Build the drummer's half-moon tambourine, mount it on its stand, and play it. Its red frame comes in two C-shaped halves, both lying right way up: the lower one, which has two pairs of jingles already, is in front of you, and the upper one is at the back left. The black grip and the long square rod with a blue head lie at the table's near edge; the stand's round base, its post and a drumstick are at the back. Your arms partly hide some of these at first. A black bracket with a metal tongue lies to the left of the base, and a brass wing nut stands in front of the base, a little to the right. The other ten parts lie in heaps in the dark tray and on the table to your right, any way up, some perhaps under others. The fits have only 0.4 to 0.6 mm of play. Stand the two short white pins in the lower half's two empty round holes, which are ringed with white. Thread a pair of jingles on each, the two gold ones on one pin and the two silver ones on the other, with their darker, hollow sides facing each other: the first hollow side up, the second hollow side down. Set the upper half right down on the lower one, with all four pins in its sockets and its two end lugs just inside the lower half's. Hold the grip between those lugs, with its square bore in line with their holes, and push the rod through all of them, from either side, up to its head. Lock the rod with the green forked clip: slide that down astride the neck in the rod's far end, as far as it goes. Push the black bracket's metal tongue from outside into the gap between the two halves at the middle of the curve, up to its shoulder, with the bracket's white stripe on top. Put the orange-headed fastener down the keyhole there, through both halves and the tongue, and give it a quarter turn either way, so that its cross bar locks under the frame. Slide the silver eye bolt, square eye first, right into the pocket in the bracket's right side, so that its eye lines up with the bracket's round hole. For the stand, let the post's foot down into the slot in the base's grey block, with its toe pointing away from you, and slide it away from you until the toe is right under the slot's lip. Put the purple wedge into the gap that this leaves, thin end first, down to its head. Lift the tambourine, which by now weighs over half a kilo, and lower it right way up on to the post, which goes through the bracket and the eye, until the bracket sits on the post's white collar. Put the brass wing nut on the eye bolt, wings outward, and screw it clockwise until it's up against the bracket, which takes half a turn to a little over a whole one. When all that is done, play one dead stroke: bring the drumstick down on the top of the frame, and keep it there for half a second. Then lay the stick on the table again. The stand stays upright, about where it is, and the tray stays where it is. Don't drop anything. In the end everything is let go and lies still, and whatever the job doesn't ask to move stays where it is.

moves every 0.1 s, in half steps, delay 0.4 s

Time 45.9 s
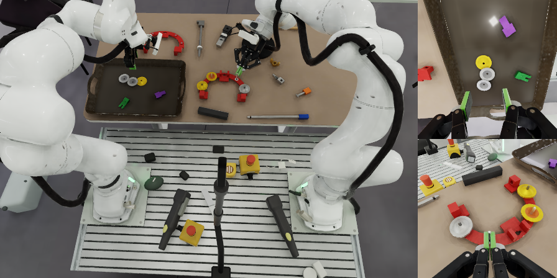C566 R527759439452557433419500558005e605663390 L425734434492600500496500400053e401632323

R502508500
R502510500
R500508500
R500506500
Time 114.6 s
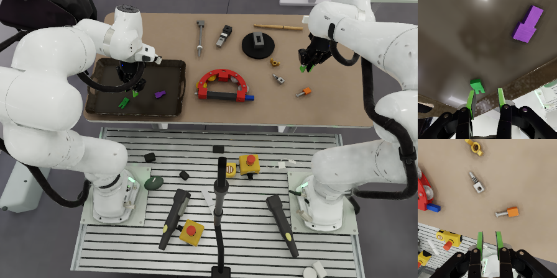C566 R589734426482598488596520519024e609630320 L419754413483595473579496438038e404631331

hold
hold
hold
hold
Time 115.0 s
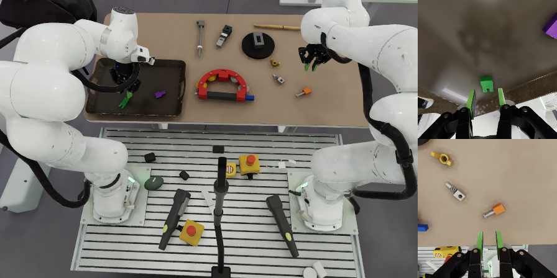C566 R594734427499600491600500497024e607630319 L412758414481593468584499446038e404631336

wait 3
L498512498
L498522498
L498530500
L498524502
L498518502
L498516500
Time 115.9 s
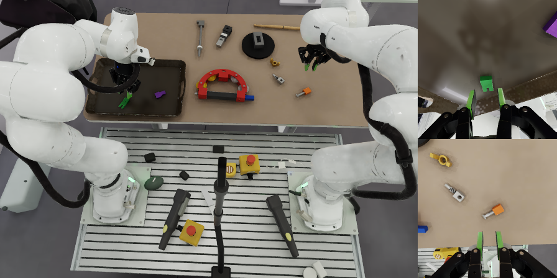C566 R594734427500600492600500496024e607630319 L412758413480593468584500446038e404631335

L498514502
L498514502
L498514502
L498514502
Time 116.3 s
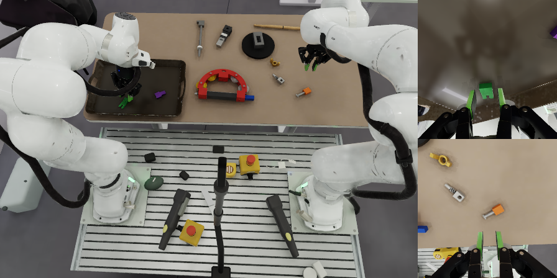C566 R594734428500600492600500496024e607630319 L412763413480593468584500446038e405631338

L498510502
L497502503
L500500502500498500462
L500500502500498500462
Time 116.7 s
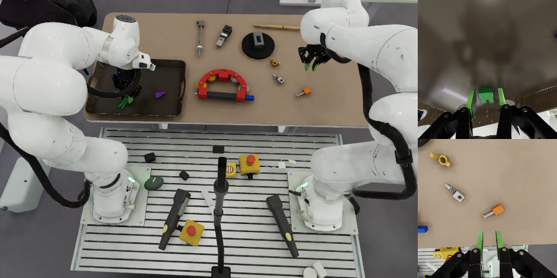C566 R594734428500600492600500496024e607630319 L411766412480593468584500446038e405632339

L500502502500498500465
L500502502500498500474
L500502502500500500478
L500502500500500500478
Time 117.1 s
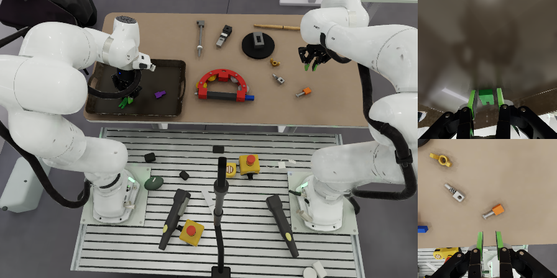C566 R594734428500600492600500496024e607630319 L411766412480593468585500447030e405632340

L500502500500500500478
hold
L500488500
L500474500
L510450500501492506490
L523436499501482513490
L545440499505470526490
L559452500507460536490
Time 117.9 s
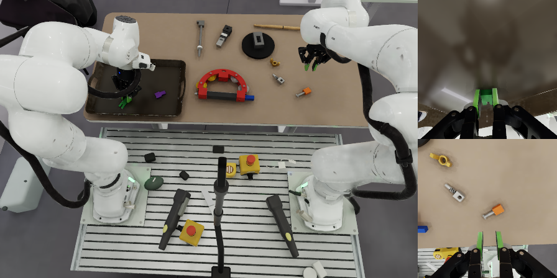C566 R594734428500600492600500496024e607630319 L411765413480593468585500447022e405632339

L567462500510460541490
L569462505512460539490
L567464504518462539490
L569466505520464541490
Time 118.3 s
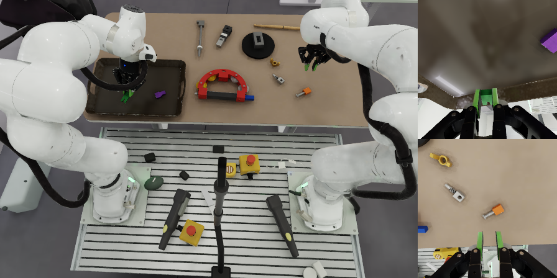C566 R594734428500600492600500496024e607630319 L417754413474591467592514463021e406631337

L573474503524466542490
L574476508526466540490
L570478507531468537490
L569478505533472536490
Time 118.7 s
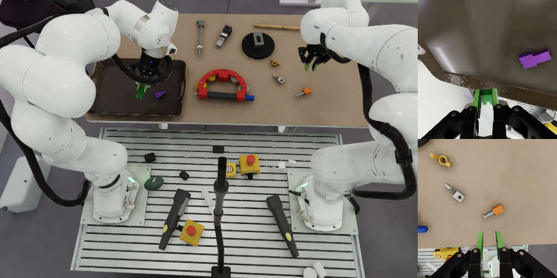C566 R594734428500600492600500496024e607630319 L432747413458584467590543495021e411633344

L569484505537474537490
L569488505539474535490
L566492506542474532490
L562492507542476532490
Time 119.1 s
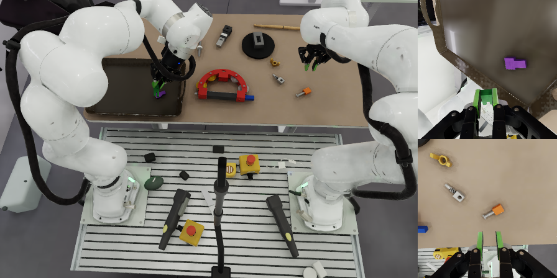C566 R594734428500600492600500496024e607630319 L448744415443577471572564527021e418636355

L560492507545478530490
L560496507547480527490
L554500506550482523490
L550500505550484523490
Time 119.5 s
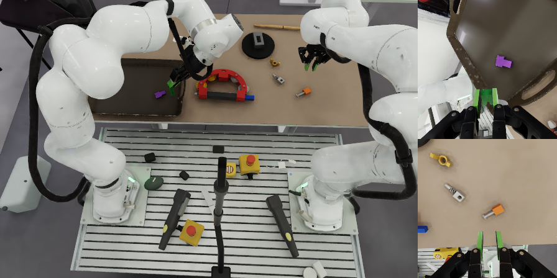C566 R594734428500600492600500496024e607630319 L460743415431570480550566556021e425641363

L548504504553484520490
L548506504553486518490
L540504505550488515490
L536504506548490514490
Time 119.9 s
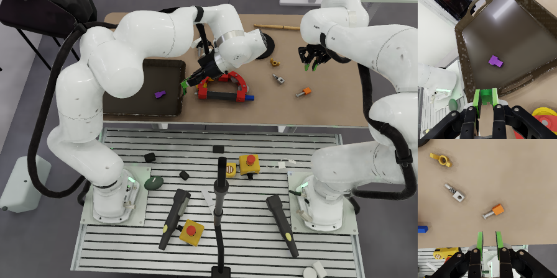C566 R594734428500600492600500496024e607630319 L474744416420559493525545586021e438650369

L523504505533492509490
L514500501520496504490
L503490503510498502490
L500490502e504496489
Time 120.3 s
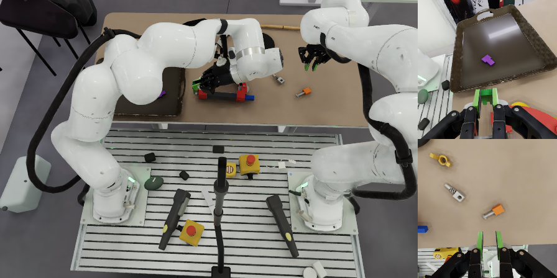C566 R594734428500600492600500496024e607630319 L483746417413549506512511599021e449658370

L500492500
L500494498
L500492498
L500492500
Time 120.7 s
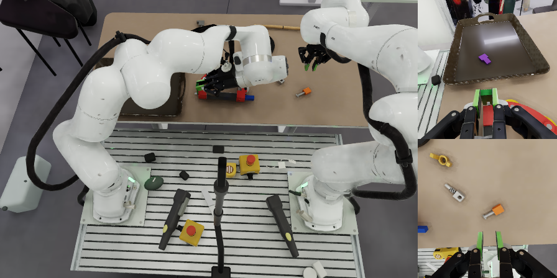C566 R594734428500600492600500496024e607630319 L486748418411545509510498600021e453661369

L500494500
hold
hold
hold
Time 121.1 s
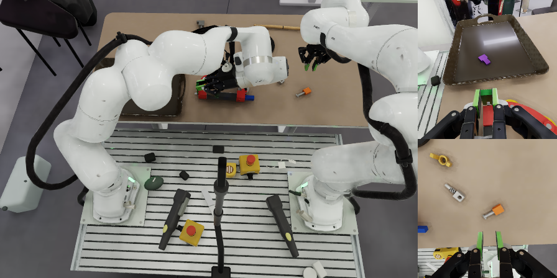C566 R594734428500600492600500496024e607630319 L486747418411545510510498599021e454661368

L498502500
L498506500
L498510500
L500512500
L500514500
L500514502e509500488
L502512500e512500484
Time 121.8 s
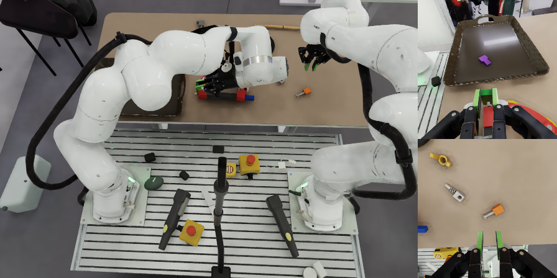C566 R594734428500600492600500496024e607630319 L486747418411545510510498599021e454661368

L504508499
L504504499
L502504502
L503508503
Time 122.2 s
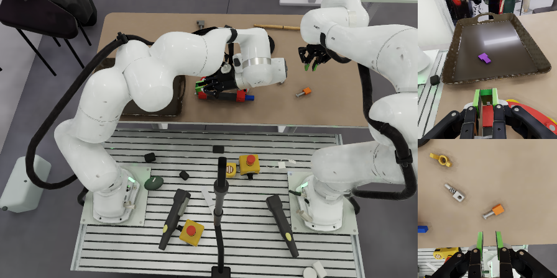C566 R594734428500600492600500496024e607630319 L485750418411545509509498600021e455662368

L504508501
L502512500e511502488
L502512500e512502484
L502514500
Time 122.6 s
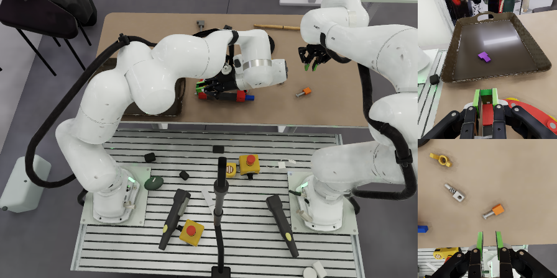C566 R594734428500600492600500496024e607630319 L486751418411545510510498599021e456662366

L500514500
L500514502
L500512502
L500512500
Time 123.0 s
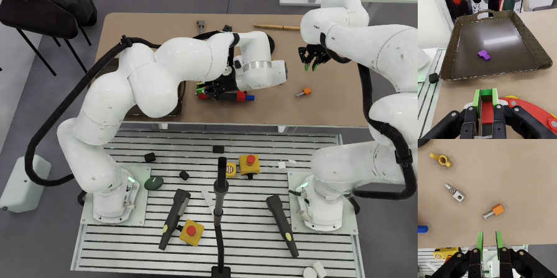C566 R594734428500600492600500496024e607630319 L486753417411544510510498599021e458663365

L500512500e509502488
L500510500e509502486
L502504500
L502504500
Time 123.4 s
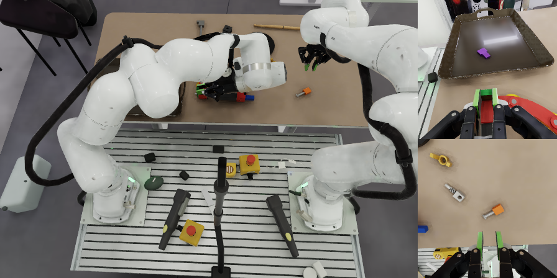C566 R594734428500600492600500496024e607630319 L486755418411545510510498599021e458663365

L500504502
L502504502
L502504502
L502504502
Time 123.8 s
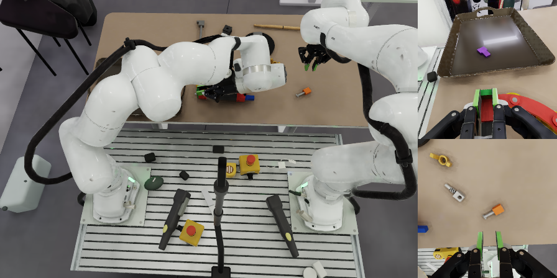C566 R594734428500600492600500496024e607630319 L486756417411544510510498599021e460664363

L502504502
L502504502
L502504500
L500504500
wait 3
L500504500500500498514
L500504500500500498508
L500504500500500498508
L497498497
hold
hold
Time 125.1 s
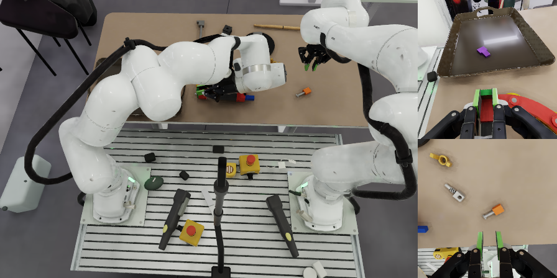C566 R594734428500600492600500496024e607630319 L486756418411545510510498599025e460664363

hold
hold
hold
hold
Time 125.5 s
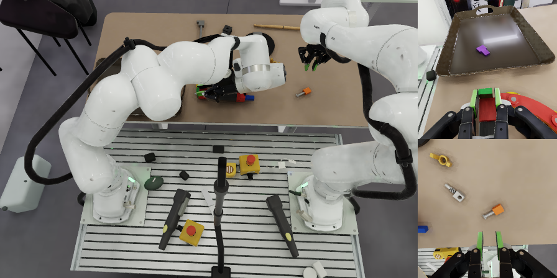C566 R594734428500600492600500496024e607630320 L486757418411545510510498600029e459664363

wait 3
R495500505500492500521 L506486501
R487500512500484500521 L510472500
R472500527502468502518 L493456492496498499500
R461500537502452502509 L473452484495498497500
R453502545503446503500 L429462477491498492500
R451504549503444503500 L402474471490498490500
R446506552503444503500 L386482469488496487500e405416459
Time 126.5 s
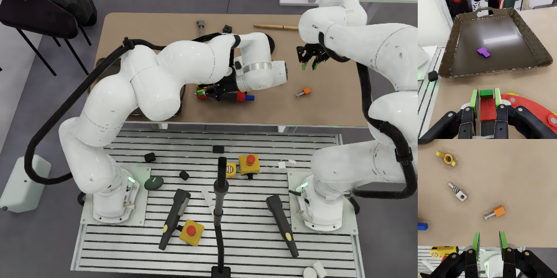C566 R593734428500600492600500502036e606630320 L487754418411545509509498600029e459663363

R443508553502444502500 L391480472487496485500e403428455
R438512558502444500500 L394476477484496478500
R438512560502444500500 L393476483481494475500
R436514562502444500500 L388476496479492467500
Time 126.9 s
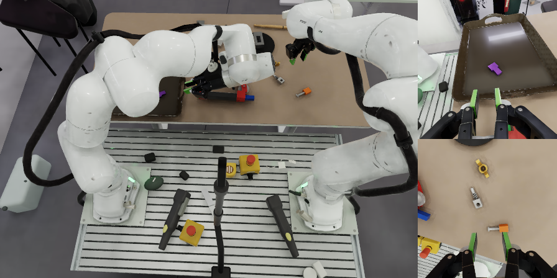C566 R582734438501600494589502546045e605630331 L472745412414550504507504600029e445649358

R436514562502444500500 L392478505479492463500
R433518565502444500500 L401480515481494453500
R431518565502444500500 L407480525483494447500
R433520565502444500500 L426486539490494443500
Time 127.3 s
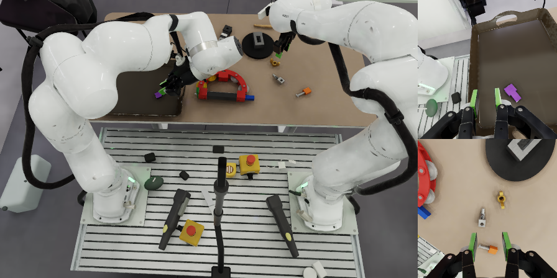C566 R568737450502600496561502579045e601633344 L449739408423563492503516599029e422636348

R433520565502444500500 L444490549498494444500
R433522563502444500500 L475496558509496447500
R433522563502444498500 L490500565516496446500
R436524562502444498500 L506502567525496452500
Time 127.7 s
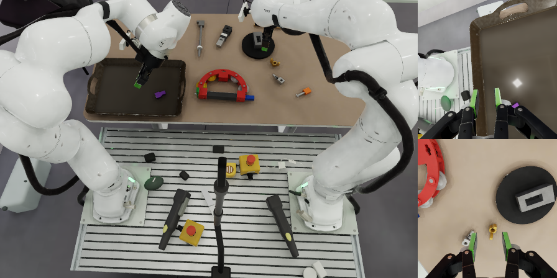C566 R554741463502600498521501598045e595638358 L428734412451585479506527596029e399632336

R436524560502444498500 L512506566528494457500
R440524559501444496500 L519506547522496472500
R441524557501444496500 L510506529512498482500e499500494
R441524555501444496500 L507500514506500493500e507498497
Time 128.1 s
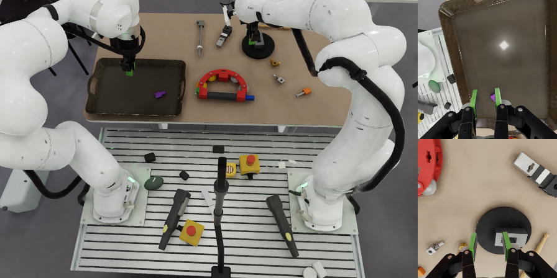C566 R539746476502600501478499598045e589647372 L423733425489598486511516598029e386633329

R446526552503444497500 L503500507
R453524547503446497500
R454524541503448497500
R469516530500464498500
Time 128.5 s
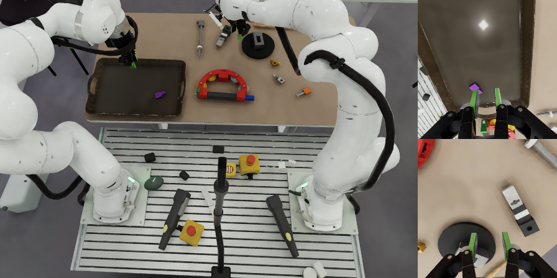C566 R528751487503600503443499582045e584659382 L425734433508600498509501600029e381634325

R479508520500478498500
R492498509500490498500
R496498501
hold
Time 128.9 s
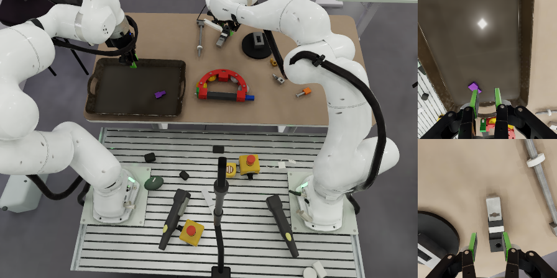C566 R516758497503600506413500550045e577674391 L425734434509600499509500600029e382634325

hold
hold
hold
R500510500
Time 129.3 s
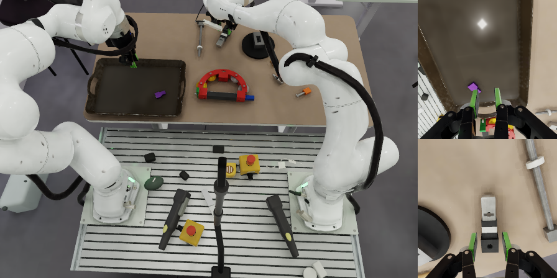C566 R515758499503600506410500544045e576680393 L425734434509600499509500600029e382634325

R500522500
R500528502
R501524504
R501514504
R500512502
R500512502
R500514502
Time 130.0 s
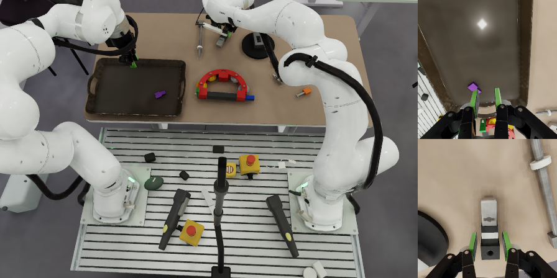C566 R515763498504600506410501544045e575680393 L425734434509600499509500600029e382634325

R500514502
R500510502
R500504502
R500500502
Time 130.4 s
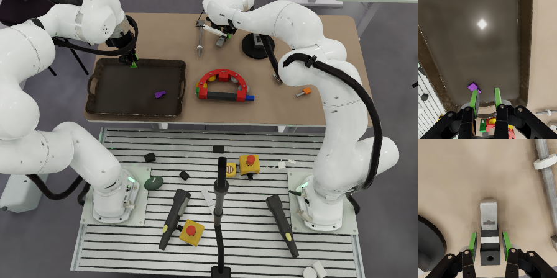C566 R515765499503600506410501544045e575681393 L425734434509600499509500600029e382634325

R500500502500500500460
R500500502500500500460
R500500500500500500460
R500500500500500500468
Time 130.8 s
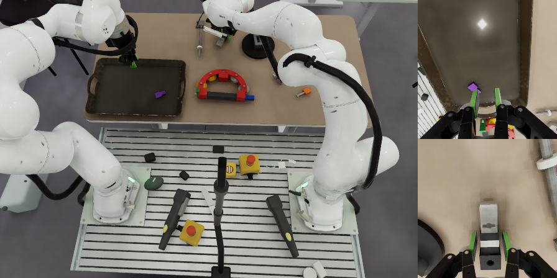C566 R515767499503600506410501544045e575682394 L425734434509600499509500600029e382634325

R500500500500500500471
R500500500500500500472
R500500500500500500472
hold
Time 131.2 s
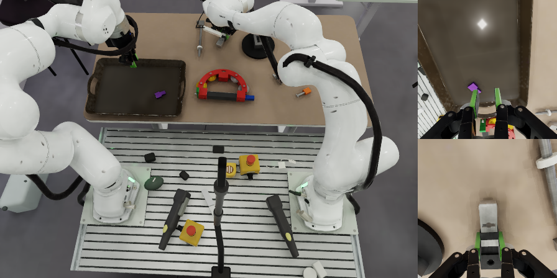C566 R515767499503600506410500544029e575682394 L425734434509600499509500600029e382634325

R501480494500496500490
R501460486500494500490
R500442451496480499490
R501440420492468498490
R503472400494468501490
R503502398495472503490
R503540402495476503490
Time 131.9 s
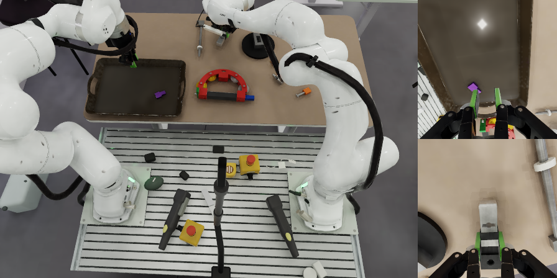C566 R515762497504600506408501539029e576677392 L425734434509600499509500600029e382634325

R499550410495480505490
R497538438497488505490
R503524460499494504490
R501506484
